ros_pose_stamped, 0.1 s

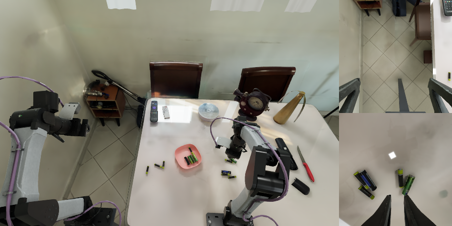R 294 -355 80, -1 -1 -100, 89 -45 0, 16. L 277 356 305, 48 1 -88, -1 -100 -2, 90. Camera -109 -49 885, 64 2 -76, 4 -100 0
right_pose: {position: {x: 0.2939, y: -0.3554, z: 0.0798}, orientation: {x: 0.851, y: 0.526, z: -0.006, w: 0.002}}
right_gripper: {position: 0.0160}
left_pose: {position: {x: 0.2770, y: 0.3562, z: 0.3052}, orientation: {x: -0.968, y: 0.008, z: -0.250, w: 0.007}}
left_gripper: {position: 0.0896}

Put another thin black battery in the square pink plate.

right_pose: {position: {x: 0.2963, y: -0.3574, z: 0.0739}, orientation: {x: 0.832, y: 0.555, z: 0.002, w: 0.005}}
right_gripper: {position: 0.0162}
left_pose: {position: {x: 0.2769, y: 0.3562, z: 0.3052}, orientation: {x: -0.968, y: 0.008, z: -0.250, w: 0.007}}
